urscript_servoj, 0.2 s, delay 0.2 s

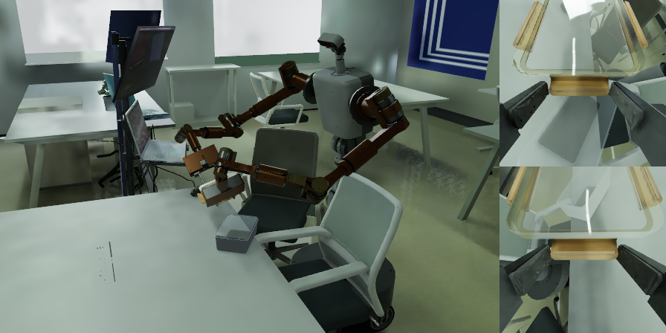R joints 166 -82 -107 -42 75 94 -52, 567 -42 158, -21 69 -69, 94 -4 -33, 64. L joints 19 75 -62 -53 -87 91 51, 580 197 168, -25 -68 -69, -95 4 31, 64. Camera 1032 1743 896, -32 -88 -34, -94 34 0
servoj([2.8897, -1.4248, -1.8719, -0.7295, 1.3145, 1.6331, -0.9122]) # right
rq_move(61) # right
servoj([0.3365, 1.3054, -1.0857, -0.9289, -1.5245, 1.5903, 0.8923]) # left
rq_move(60) # left

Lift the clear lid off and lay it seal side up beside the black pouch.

servoj([2.8896, -1.4326, -1.8058, -0.7589, 1.1446, 1.6911, -1.0126]) # right
rq_move(78) # right
servoj([0.3492, 1.3142, -1.0064, -1.0729, -1.4044, 1.5162, 0.7865]) # left
rq_move(80) # left
